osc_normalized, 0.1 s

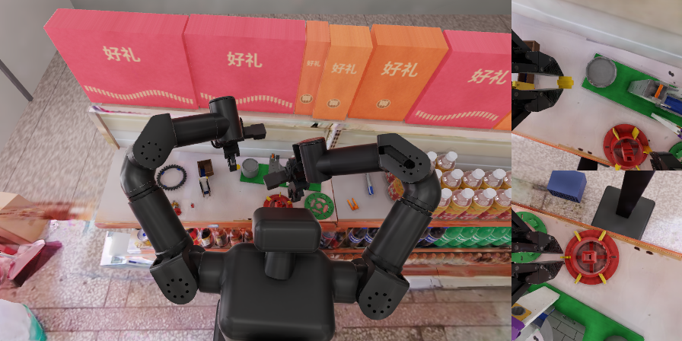R 360 -69 55, 0 0 -100, 92 40 0, 12. L 446 177 114, 1 0 -100, -95 -32 -1, 21. Camera -167 46 1088, 53 3 -85, 8 -100 1

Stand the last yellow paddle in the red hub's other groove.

[0.000, 0.000, 0.000, 0.000, 0.000, 0.000, 0.75, -0.003, -0.016, -0.006, -0.018, 0.009, -0.012, 0.81]
